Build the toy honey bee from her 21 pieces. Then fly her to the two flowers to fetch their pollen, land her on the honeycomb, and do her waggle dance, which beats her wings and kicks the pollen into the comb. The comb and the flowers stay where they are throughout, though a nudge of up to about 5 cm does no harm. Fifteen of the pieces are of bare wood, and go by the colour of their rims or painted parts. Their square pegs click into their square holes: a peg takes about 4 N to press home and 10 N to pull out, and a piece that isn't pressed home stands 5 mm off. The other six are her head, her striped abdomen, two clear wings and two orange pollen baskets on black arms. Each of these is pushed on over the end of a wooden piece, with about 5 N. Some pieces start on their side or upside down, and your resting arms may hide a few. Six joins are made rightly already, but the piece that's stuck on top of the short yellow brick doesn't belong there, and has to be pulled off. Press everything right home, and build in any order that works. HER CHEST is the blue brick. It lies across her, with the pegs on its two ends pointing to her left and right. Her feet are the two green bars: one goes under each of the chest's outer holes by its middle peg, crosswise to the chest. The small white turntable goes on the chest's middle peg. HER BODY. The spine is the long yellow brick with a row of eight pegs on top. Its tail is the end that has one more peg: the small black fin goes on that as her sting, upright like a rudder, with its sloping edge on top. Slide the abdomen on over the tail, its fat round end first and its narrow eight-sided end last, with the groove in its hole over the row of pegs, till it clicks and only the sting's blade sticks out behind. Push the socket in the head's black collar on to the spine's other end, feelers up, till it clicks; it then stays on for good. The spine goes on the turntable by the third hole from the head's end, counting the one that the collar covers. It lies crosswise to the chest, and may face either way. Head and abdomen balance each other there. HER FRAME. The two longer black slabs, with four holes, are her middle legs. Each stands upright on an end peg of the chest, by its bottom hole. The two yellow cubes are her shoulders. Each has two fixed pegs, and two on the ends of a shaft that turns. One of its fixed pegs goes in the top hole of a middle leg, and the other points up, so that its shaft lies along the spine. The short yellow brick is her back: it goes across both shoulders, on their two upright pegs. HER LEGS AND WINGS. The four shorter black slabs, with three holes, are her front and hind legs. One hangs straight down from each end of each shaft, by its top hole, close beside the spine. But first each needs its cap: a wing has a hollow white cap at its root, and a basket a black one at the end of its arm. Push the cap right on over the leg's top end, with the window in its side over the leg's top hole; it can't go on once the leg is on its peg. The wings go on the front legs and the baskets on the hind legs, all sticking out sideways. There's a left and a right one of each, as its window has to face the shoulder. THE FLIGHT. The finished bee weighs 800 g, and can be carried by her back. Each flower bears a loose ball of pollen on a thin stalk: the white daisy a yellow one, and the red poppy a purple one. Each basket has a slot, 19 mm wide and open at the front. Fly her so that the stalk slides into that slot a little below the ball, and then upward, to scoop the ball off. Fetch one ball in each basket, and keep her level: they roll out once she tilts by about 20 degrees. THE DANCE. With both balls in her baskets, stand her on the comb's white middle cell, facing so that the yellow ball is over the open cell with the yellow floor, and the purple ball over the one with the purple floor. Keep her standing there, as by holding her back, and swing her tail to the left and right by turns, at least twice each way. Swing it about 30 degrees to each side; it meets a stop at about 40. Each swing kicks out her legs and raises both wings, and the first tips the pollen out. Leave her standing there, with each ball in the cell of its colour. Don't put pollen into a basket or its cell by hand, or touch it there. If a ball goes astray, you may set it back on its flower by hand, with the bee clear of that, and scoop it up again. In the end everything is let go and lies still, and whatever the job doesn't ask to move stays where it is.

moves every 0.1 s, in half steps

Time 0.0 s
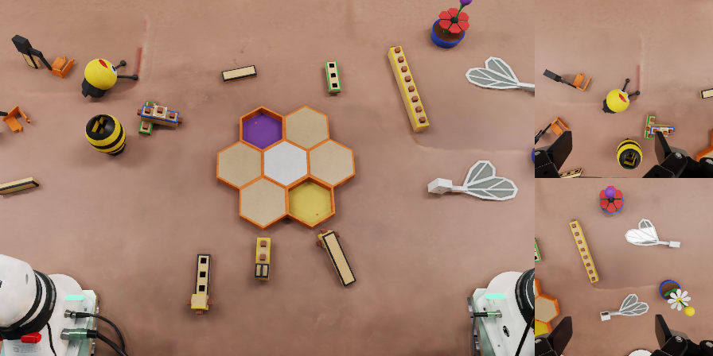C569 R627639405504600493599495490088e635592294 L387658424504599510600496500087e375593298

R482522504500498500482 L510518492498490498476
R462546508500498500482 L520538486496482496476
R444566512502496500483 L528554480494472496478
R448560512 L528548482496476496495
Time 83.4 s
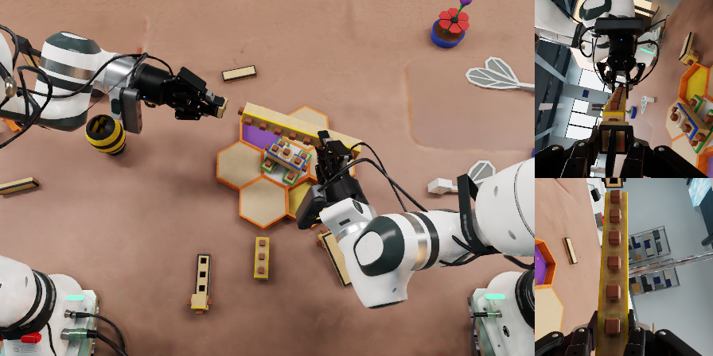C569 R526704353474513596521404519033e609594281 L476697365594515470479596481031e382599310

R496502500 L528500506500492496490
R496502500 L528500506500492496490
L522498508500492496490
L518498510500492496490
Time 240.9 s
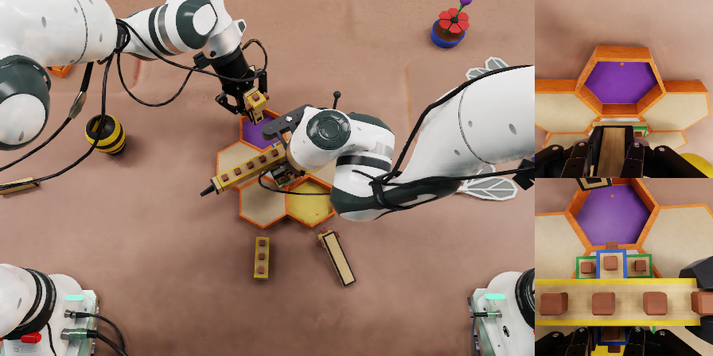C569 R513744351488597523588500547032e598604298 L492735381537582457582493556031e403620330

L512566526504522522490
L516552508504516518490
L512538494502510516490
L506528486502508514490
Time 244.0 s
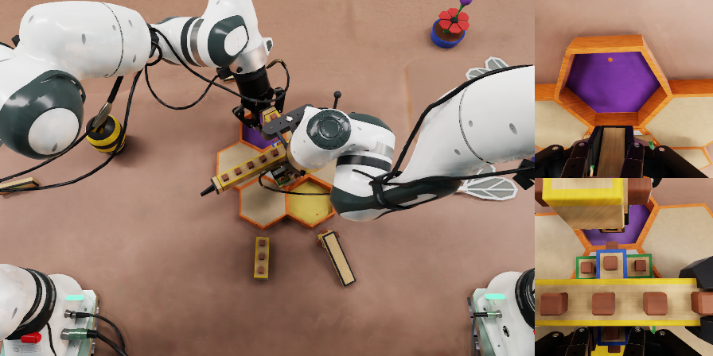C569 R513744351488597523588500547032e599604298 L499745375523587456588500547031e412627331

L508498488
L508496488
L508494490
L506494492
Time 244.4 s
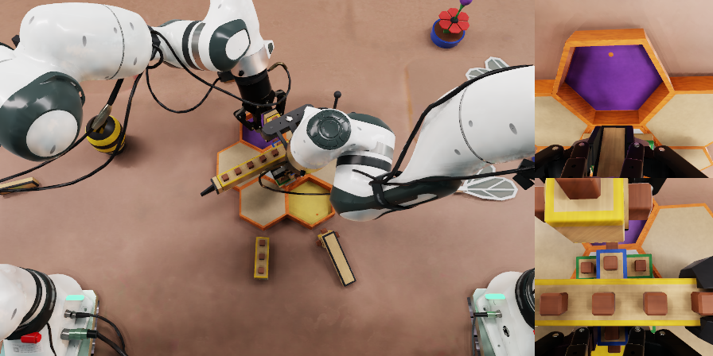C569 R513744351488597523588500547032e599604298 L500745374523587457588500548031e412626330

L506496492
L506496492
L508496492
L508496494
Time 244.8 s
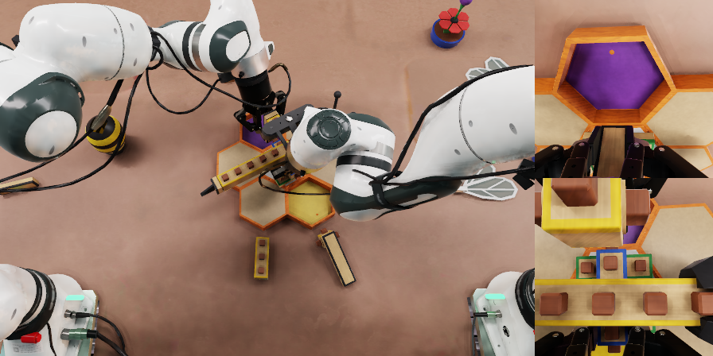C569 R513744351488597523588500547032e599604298 L500746373523587457588500548031e412626329

L508496494
L508496494
L508496494
L508496494
L508496494
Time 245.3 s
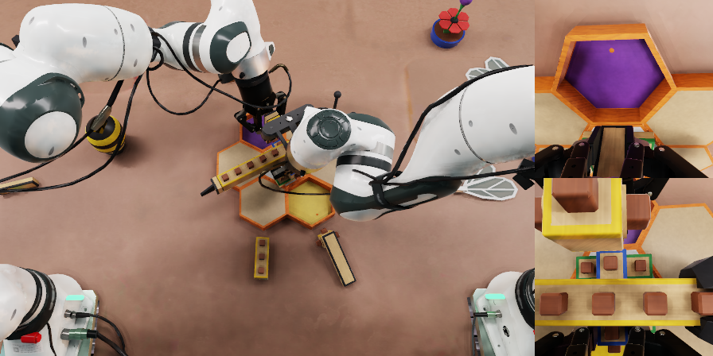C569 R513744351488597523588500547032e599604298 L500745373523588457588500548031e412626329

L508496494
L506496494
L506498496
L504498498
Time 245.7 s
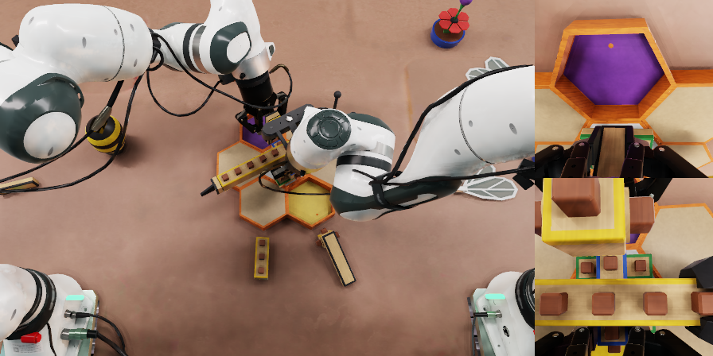C569 R513744351488597523588500547032e599604298 L501745372524587457587500549031e412625329

L502500498
hold
L502500498
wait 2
L502500498
L502500496
L502500494
L502500496
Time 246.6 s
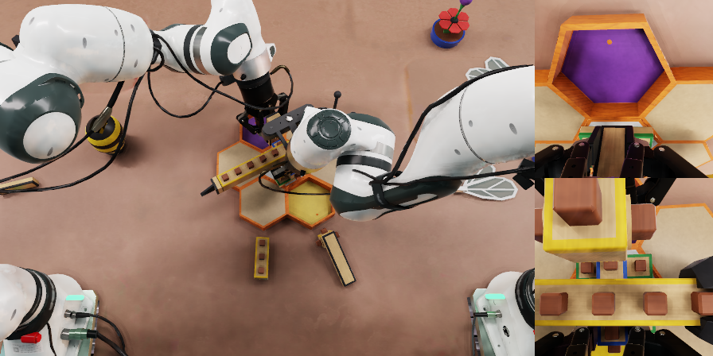C569 R513744351488597523588500547032e599604298 L501745371524587457587500549031e412625329

hold
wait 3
R498500502 L504500492
R498500504 L510502484
R494498514502500500490 L518502470496498504490
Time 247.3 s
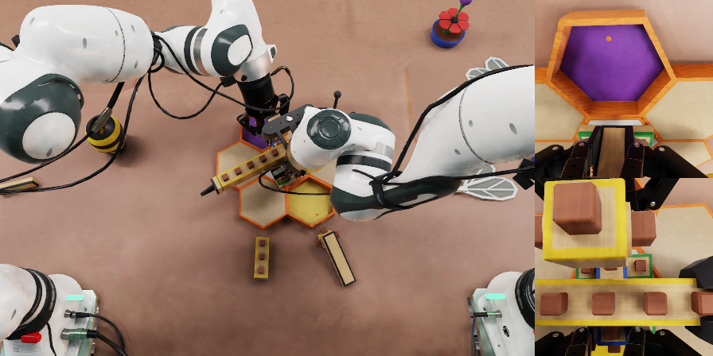C569 R513744351488597523588500547032e599604298 L502745371525587457587500549031e412625328

R490494522504500502490 L524502458494496506490
R488494528 L528502450496502506490
R484492534 L532502446500508504490
R484492534 L530502448498510498490
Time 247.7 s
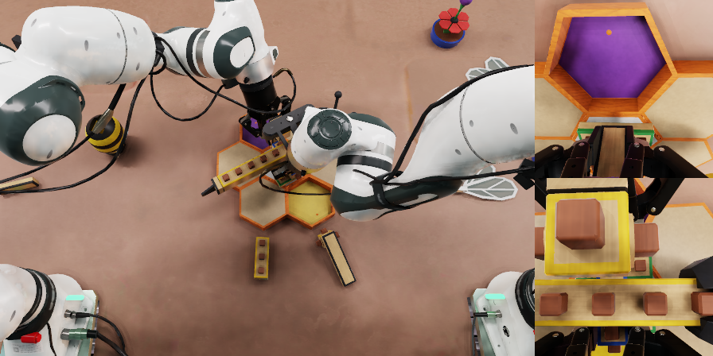C569 R513744351488597523588500547032e599604298 L503745370524587457587500550031e413625328

R482492534 L528502450496512492490
R482492534504500504490 L528502448492508494490
R482492534504500504490 L526502448488504494490
R484494528 L520502460490504498490
R486494522 L514502470494504500490
R486496522 L514502470494504500490
R488496516502500502490 L508502478
R490498512 L506502484496502500490
R492498510 L502502490
R492500506 L498502494
R494500504 L496502500
R496500500502500500490 L492502504498500500490
R496502498 L490502510
R496502498 L490502510
R496502498 L490502510
R496502498 L490502510
R496502498 L490502510
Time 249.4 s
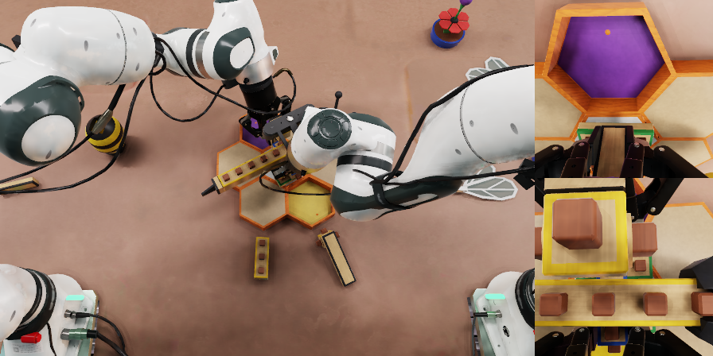C569 R513744351488597523588500547032e599604298 L503745370525587458587500550031e413625328

R496502498 L490502510
R496502498 L490502508
R496502498 L490502508
R496502498 L490502508
R500502498 L496504504
R502504500500500500490 L500504500
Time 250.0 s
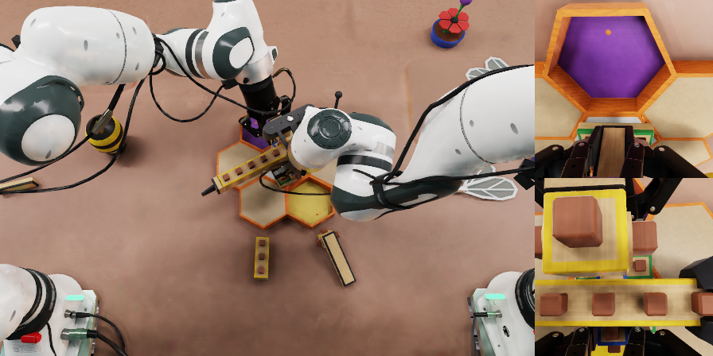C569 R513744351488597523588500547032e599604298 L503745370525587458587500550031e413625328

R502504500500500500514 L500506500
R502504500500500500513 L500506500
R502504500500500500513 L500504500
R500504500500500500508 L500504500
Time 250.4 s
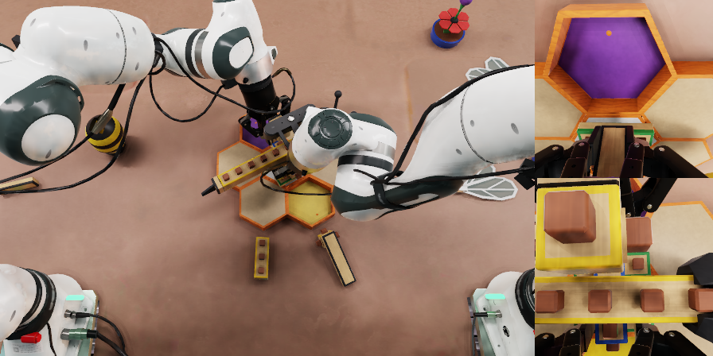C569 R514744351488597523588500547045e599603298 L503745370525587458586500550031e413625328

R496502500 L502504500
R494502500 L502504500
R494502500 L502504500
R494502500 L502504500
R494502500 L502504500
R494502500 L502504500
R494502500 L502504500
R498482496 L502504500
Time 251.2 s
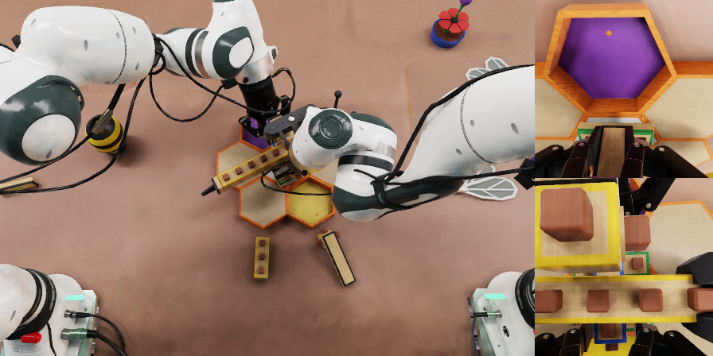C569 R514744351489597523588500547045e599603298 L503745370525587457587500550031e413625328

R500464490 L502504500
R502444486 L502504500
R506426482 L502504500
R512420468496498498500 L500504500
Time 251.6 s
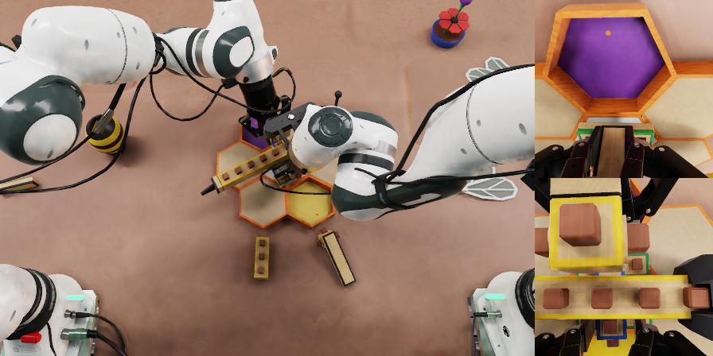C569 R514741351489597522588499547045e601602296 L503745370525587457587500549031e413625328

R518422458492498496500 L500504500
R530446436480500492500 L502504500
R540468420470500486500 L502504500
R546488410462502484525 L502504500
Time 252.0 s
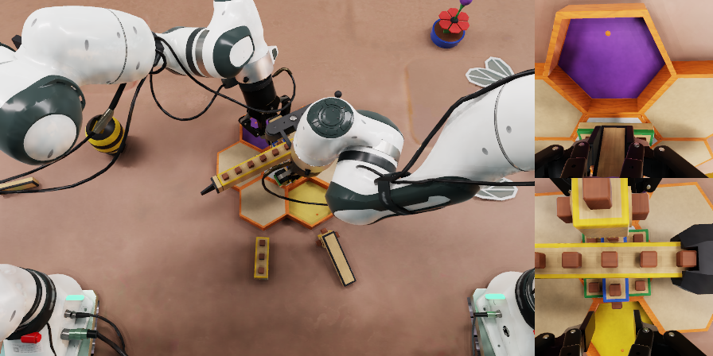C569 R518736341495599512589499546045e605598293 L503745370524587457587500549031e413625328

R546496410460502482524 L502504500
R532494436470500488524 L502504500
R530494436470500486512 L502504500
R528494432466502486500 L502504500
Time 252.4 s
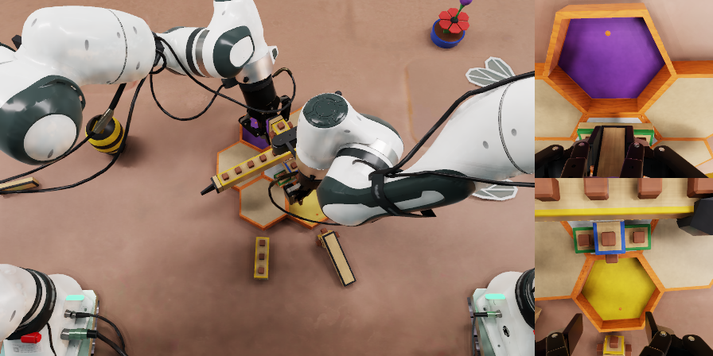C569 R525739330504600494589499545070e606598292 L503745370524587457587500549031e413625328

R518490444472502488500 L502504500
R514492442468500488500 L502504500
R514496434464502488500 L502504500
R508498446470500490500 L502504500
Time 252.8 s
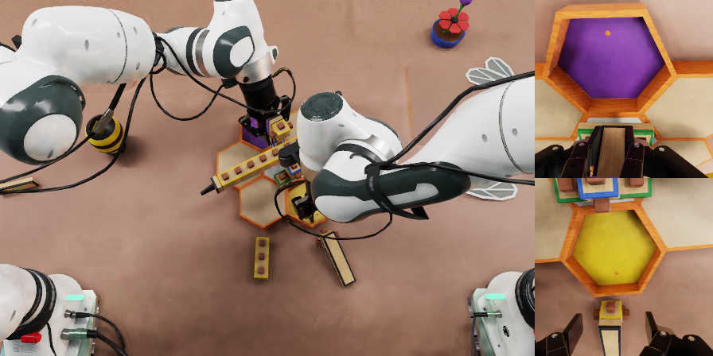C569 R531739319512597478590499544070e606598293 L503745370524587457587500549031e413625328

R508504444468502488500 L502504500
R508510436464502486500 L502504500
R502508448468502488500 L502504500
R500510446468502488500 L502504500
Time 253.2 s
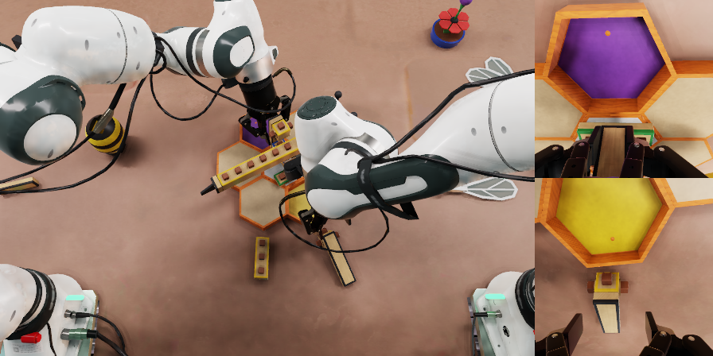C569 R536741309519591463590499544070e604600295 L503745370524587457587500549031e413625328

R500508448468502490500 L502504500
R500506448468502490500 L502504500
R492502466476502494500 L502504500
R490500472478502496500 L502504500
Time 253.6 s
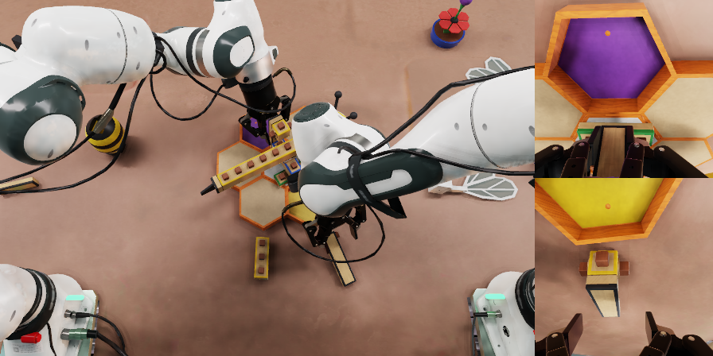C569 R539743302524584452590499543070e601602297 L503745370524587457587500549031e413625328

R488498474480502496500 L502504500
R488496474480500496500 L502504500
R488496478482500496500 L502504500
R486496480484500498500 L502504500
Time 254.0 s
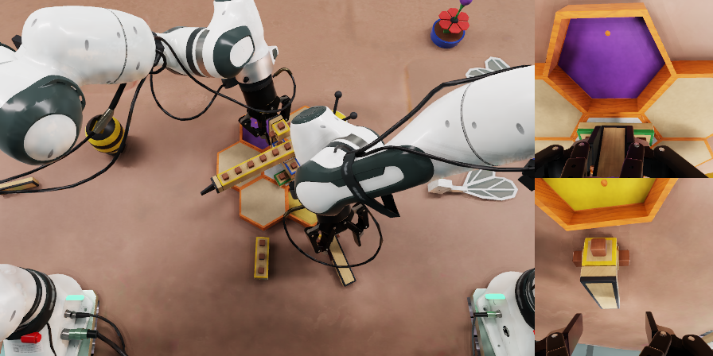C569 R541744298527580446590498543070e599604299 L503745370524587457587500549031e413625328

R484496482486502498500 L502504500
R484496484486502498500 L502504500
R484496484486502498500 L502504500
R484494488488502500500 L502504500
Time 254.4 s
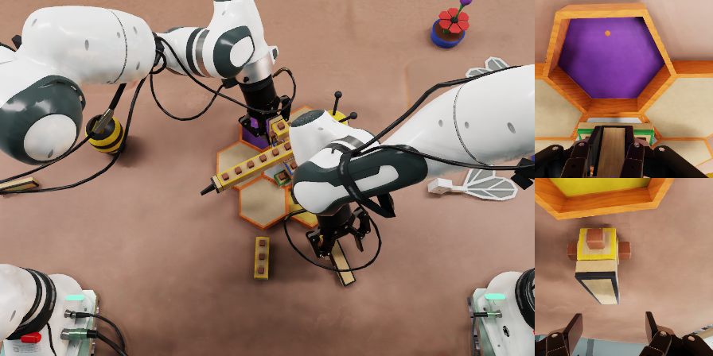C569 R542745295529577442590498543070e598605300 L503745370524587457587500549031e413625328

R480494494490502502500 L502504500
R480492498492502502500 L502504500
R478490500494502502500 L502504500
R478490500494500502500 L502504500
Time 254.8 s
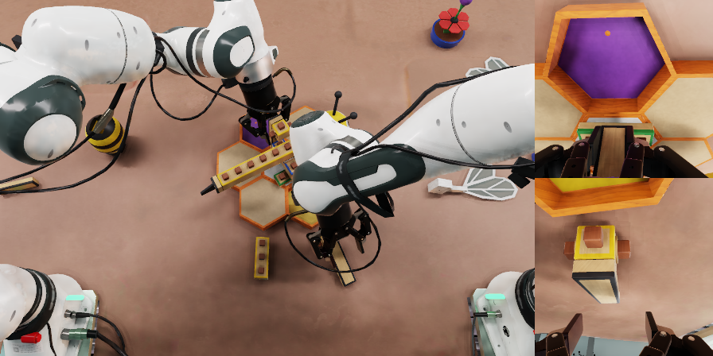C569 R543745294529576441591498542070e598605301 L503745370524587457587500549031e413625328

R478490500494500504500 L502504500
R480492502 L502504500
R486496502 L502504500
R494500502 L502504500
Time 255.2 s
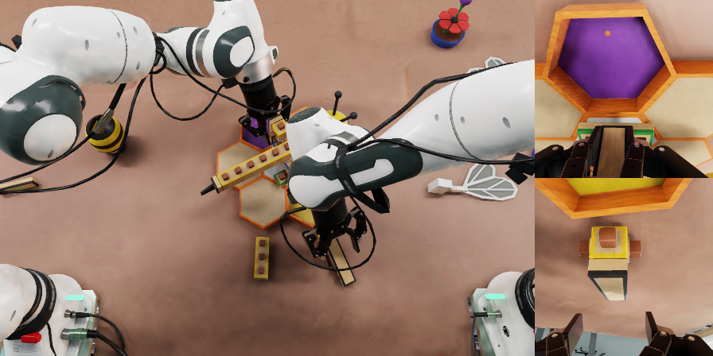C569 R540744295528575439591501542070e597606302 L503745370524587457587500549031e413625328

L502504500
L502504500
L502504500
L502504500
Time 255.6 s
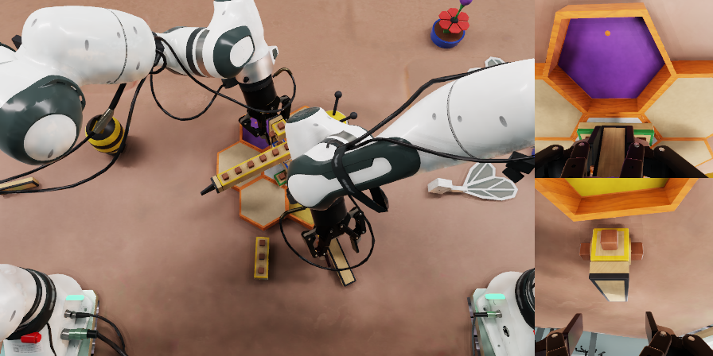C569 R540744294528574439591501542070e597607302 L503745370524587457587500549031e413625328

L502504500
L502504500
R506510492500502498500 L502504500
R510522482 L502504500
R514534472 L502504500
R518544466 L502504500
R516540474 L502504500
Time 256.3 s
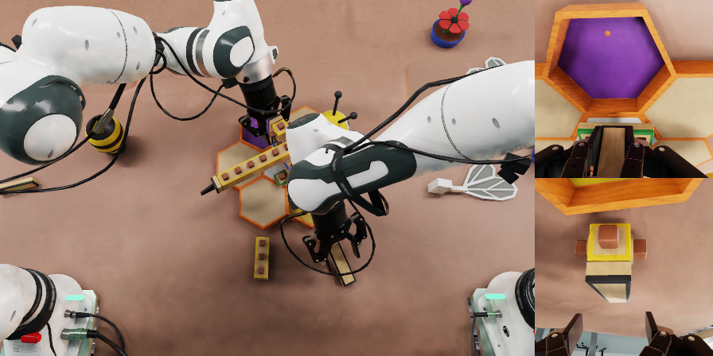C569 R541747291528573437591501542070e596608303 L503745370524587457587500549031e413625328

R516540476 L502504500
R514536478 L502504500
R514532480 L502504500
R514530480 L502504500
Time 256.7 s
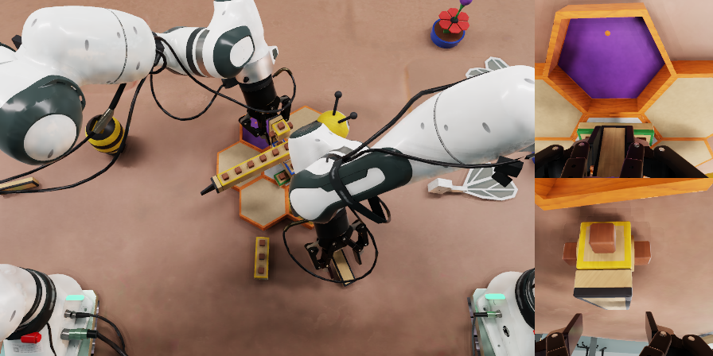C569 R542751288528572437591500542070e594609304 L503745370524587457587500549031e413625328

R512528482 L502504500
R512526482 L502504500
R510524486 L502504500
R512524486 L502504500
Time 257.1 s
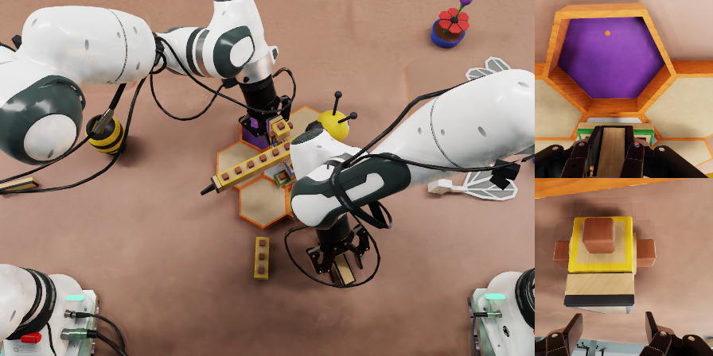C569 R543753286528572437591500542070e594609304 L503745370524587457587500549031e413625328

R512526486 L502504500
R510522488 L502504500
R510518492 L502504500
R508514494 L502504500
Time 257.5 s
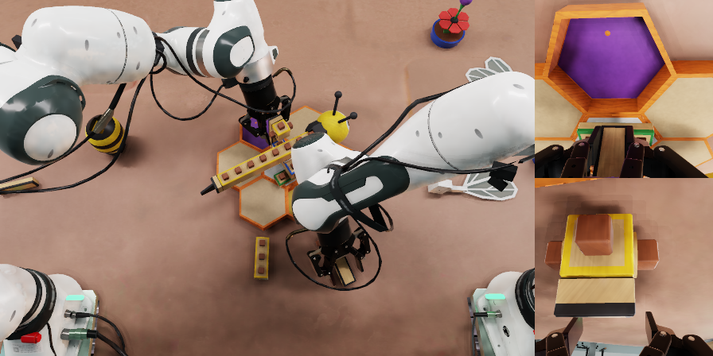C569 R543754285528572437591500542070e593610304 L503745370524587457587500549031e413625328

R506512496 L502504500
R506512496 L502504500
R506512496 L502504500
R508510496 L502504500
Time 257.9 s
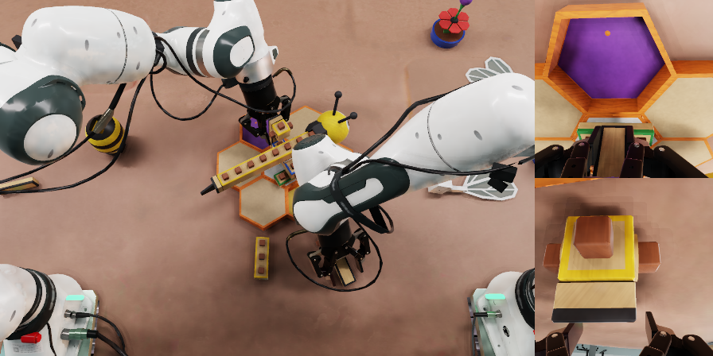C569 R544756285528573438591500541070e593610303 L503745370524587457587500549031e413625328

R506506498 L502504500
R504500500 L502504500
R502496504 L502504500
R502496504 L502504500
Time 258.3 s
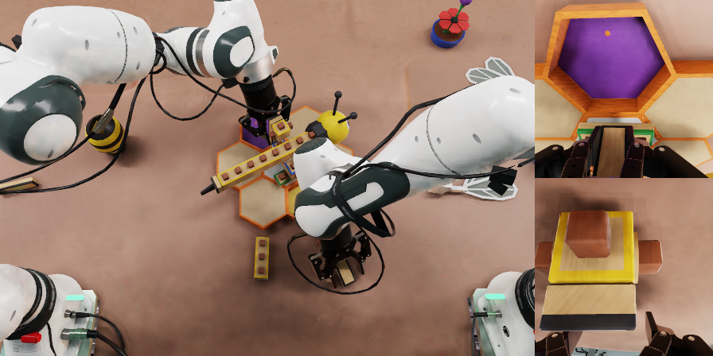C569 R544757284528574438591500542070e593610303 L503745370524587457587500549031e413625328

R502494506 L502504500
R502494504 L502504500
R500494502 L502504500
R500494500 L502504500
